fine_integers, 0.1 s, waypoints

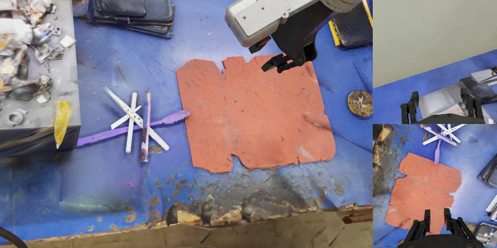R 421 -56 171, -9 16 -98, 88 48 -1, 23. L 460 334 317, 93 -24 -27, -25 -97 0, 72. Camera 145 215 720, 30 -26 -92, -7 -96 26
42136,-5647,17106,-15235,-25559,-1338,2279,46039,33419,31736,23707,-3091,17967,7240

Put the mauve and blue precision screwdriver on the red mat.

40267,2191,14730,-9442,-30289,131,2128,46039,33419,31736,23707,-3091,17967,7240
